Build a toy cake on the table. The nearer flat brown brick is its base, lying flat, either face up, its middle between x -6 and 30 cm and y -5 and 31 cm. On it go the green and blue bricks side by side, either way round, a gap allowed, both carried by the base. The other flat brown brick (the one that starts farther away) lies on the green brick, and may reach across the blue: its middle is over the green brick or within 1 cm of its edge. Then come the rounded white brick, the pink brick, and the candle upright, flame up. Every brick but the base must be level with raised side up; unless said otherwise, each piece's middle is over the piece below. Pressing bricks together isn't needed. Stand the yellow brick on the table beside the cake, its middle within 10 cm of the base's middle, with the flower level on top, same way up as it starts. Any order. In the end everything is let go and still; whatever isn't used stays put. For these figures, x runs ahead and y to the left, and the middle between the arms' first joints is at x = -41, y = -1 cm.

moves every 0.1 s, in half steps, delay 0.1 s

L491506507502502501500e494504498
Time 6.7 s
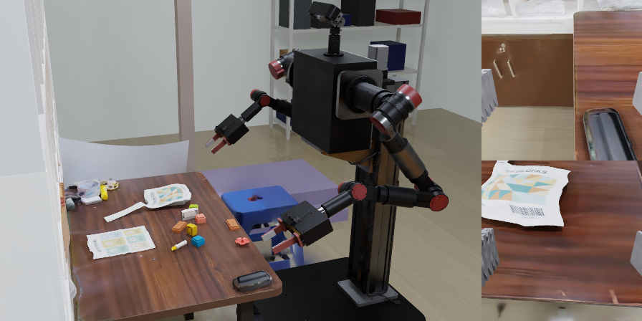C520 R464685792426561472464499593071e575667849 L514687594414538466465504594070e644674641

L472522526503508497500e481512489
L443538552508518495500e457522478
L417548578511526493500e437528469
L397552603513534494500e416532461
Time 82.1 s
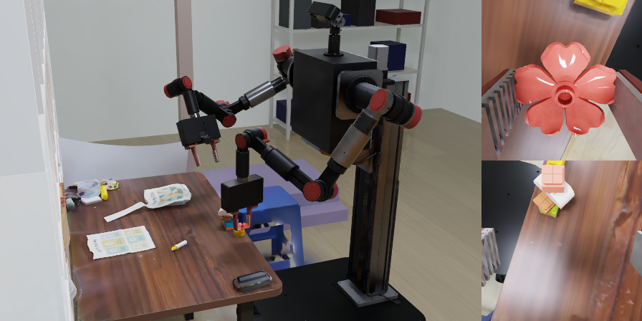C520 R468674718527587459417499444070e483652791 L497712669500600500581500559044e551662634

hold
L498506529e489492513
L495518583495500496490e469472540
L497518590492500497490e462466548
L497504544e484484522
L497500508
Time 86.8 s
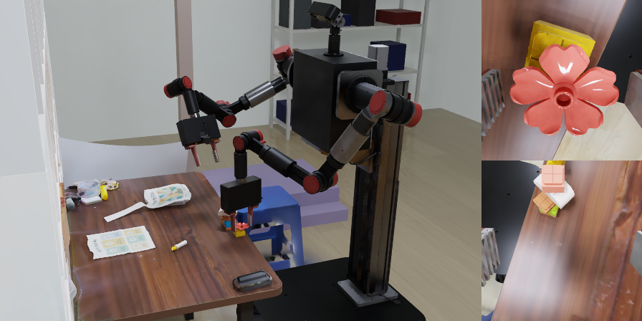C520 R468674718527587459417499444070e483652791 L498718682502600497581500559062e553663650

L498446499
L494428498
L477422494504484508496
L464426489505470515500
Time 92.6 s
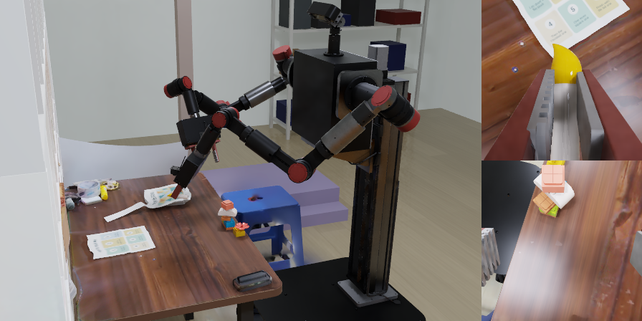C520 R468674718527587459417499444070e483652791 L443680660451586511522500598010e540649636

hold
L501504503500504500491e499500497
L502512511498514499491e500500489
L507524522496528499491e500500477
L513534530494540500491e503502467
L519546535494548500491e504502459
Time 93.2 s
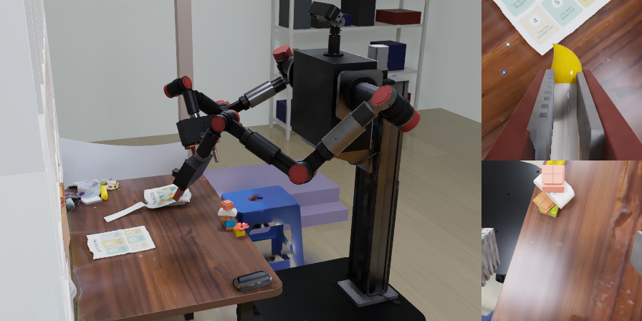C520 R468674718527587459417499444070e483652791 L445685665454587518541503591010e540649631

L532558535494554498491e505500451
L544566533494558498491e509498446
L552570527497558497491e509498446
L561574520501556496491e511496445
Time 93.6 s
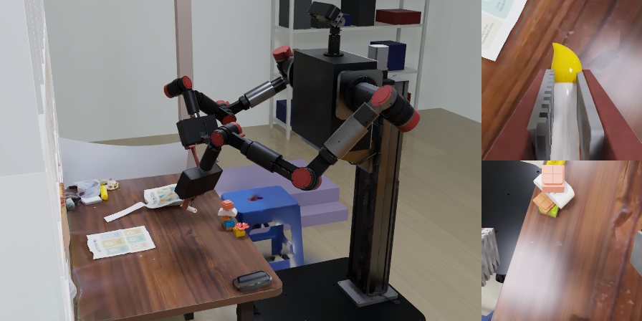C520 R468674718527587459417499444070e483652791 L454699673466589532576506565010e542649621

L565572513504550495491e514494443
L566568505506544496491e513492447
L562558499507538498491e513492452
L558552493505530498491e513492458
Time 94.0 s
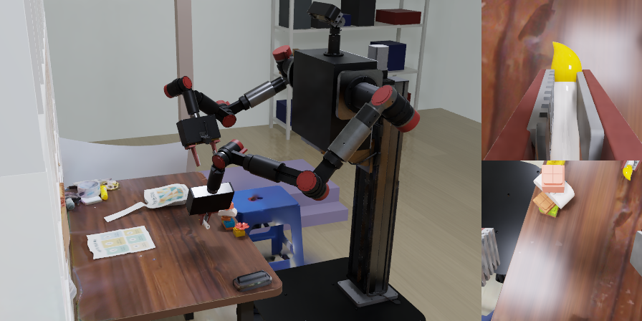C520 R468674718527587459417499444070e483652791 L468713675482588545594502534010e544648611

L548540490505522498491e510494467
L533528491505516498491e508494477
L520518492503508499491e505496487
L505504498e502498494
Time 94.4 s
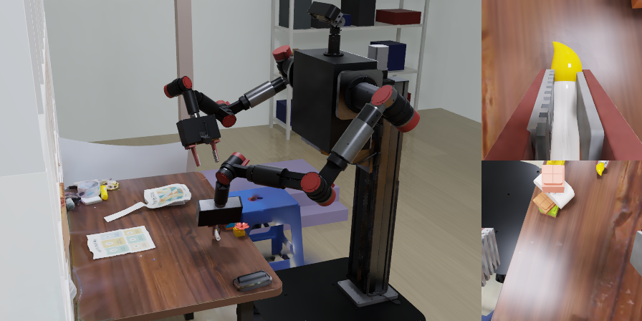C520 R468674718527587459417499444070e483652791 L475720674489587549597500522010e546647605

hold
hold
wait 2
L499512502
L499524502
